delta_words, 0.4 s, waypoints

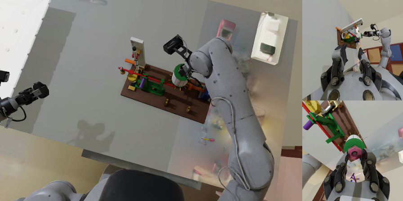R 137 784 303, -17 96 21, 77 -1 64, 39. L -395 727 203, 80 24 55, 44 -86 -26, 32. Camera 1031, 0 98 21, 100 0 0

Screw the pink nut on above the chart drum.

R left 1 down 6 near 1 cw 12 close 39 L right 0 open 1
